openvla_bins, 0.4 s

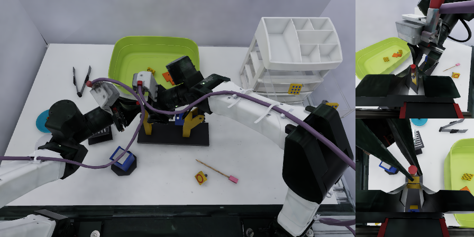R -85 -12 656, -83 25 51, 4 -87 49, 34. L -113 -39 608, 79 -51 33, 61 70 -37, 13. Camera 704, 3 -49 -87

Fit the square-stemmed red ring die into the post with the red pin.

127 129 128 128 128 128 0 128 128 128 128 128 128 0
